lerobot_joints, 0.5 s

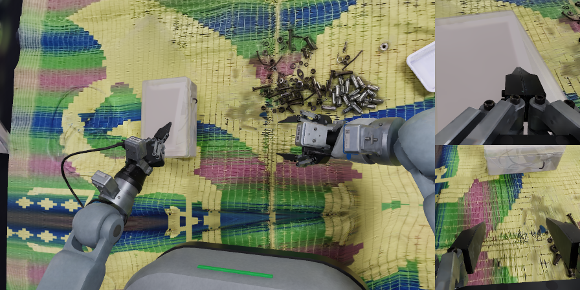R joints -64 47 2 87 7 6 -58, 314 -90 154, 6 82 -57, 100 -8 0, 65. L joints 96 -70 -25 -98 -13 7 9, 354 200 109, 77 -27 -58, -29 -96 6, 0. Camera 284 -198 850, 2 34 -94, 0 -94 -34
{"right_j1.pos": -64.2, "right_j2.pos": 47.5, "right_j3.pos": 1.9, "right_j4.pos": 87.4, "right_j5.pos": 6.9, "right_j6.pos": 6.1, "right_j7.pos": -57.6, "right_grip.pos": 64, "left_j1.pos": 96.4, "left_j2.pos": -69.7, "left_j3.pos": -25.0, "left_j4.pos": -97.7, "left_j5.pos": -13.3, "left_j6.pos": 6.6, "left_j7.pos": 8.9, "left_grip.pos": 0}

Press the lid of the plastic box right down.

{"right_j1.pos": -64.2, "right_j2.pos": 47.5, "right_j3.pos": 1.9, "right_j4.pos": 87.4, "right_j5.pos": 6.9, "right_j6.pos": 6.1, "right_j7.pos": -57.6, "right_grip.pos": 65, "left_j1.pos": 95.1, "left_j2.pos": -70.2, "left_j3.pos": -24.4, "left_j4.pos": -94.8, "left_j5.pos": -13.0, "left_j6.pos": 4.6, "left_j7.pos": 9.2, "left_grip.pos": 0}
